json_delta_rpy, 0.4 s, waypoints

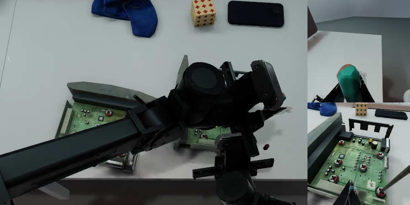R 235 -142 56, 89 13 -44, 14 -99 -1, 0. L 247 -203 258, 19 -94 -28, -98 -19 -1, 20. Camera 11 -2 847, 38 2 -93, 0 -100 -2

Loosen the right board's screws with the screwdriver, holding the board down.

{"right": {"position": {"x": -4.8, "y": -1.4, "z": -9.6}, "rotation": {"roll": -1.4, "pitch": 2.0, "yaw": 1.3}}, "left": {"position": {"x": 6.6, "y": 2.5, "z": -8.7}, "rotation": {"roll": 1.3, "pitch": 1.1, "yaw": 20.8}, "grip": 0.00}}
